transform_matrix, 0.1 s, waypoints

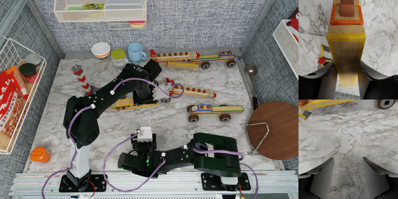R 198 43 60, 97 3 -23, 3 -100 -1, 53. L 339 62 126, 18 -11 -98, -98 -4 -18, 32. Camera -117 3 859, 54 1 -84, -1 -100 -2
right matrix: 0.226 0.029 0.974 0.198 0.001 -1.000 0.029 0.043 0.974 -0.006 -0.226 0.060; gripper: 0.053
left matrix: 0.024 -0.984 0.179 0.339 -0.993 -0.044 -0.109 0.062 0.115 -0.175 -0.978 0.126; gripper: 0.032

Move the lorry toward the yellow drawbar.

right matrix: 0.241 -0.014 0.971 0.190 -0.053 -0.999 -0.002 0.029 0.969 -0.051 -0.241 0.083
left matrix: 0.167 -0.919 0.357 0.363 -0.910 -0.283 -0.303 0.046 0.379 -0.275 -0.884 0.158; gripper: 0.000
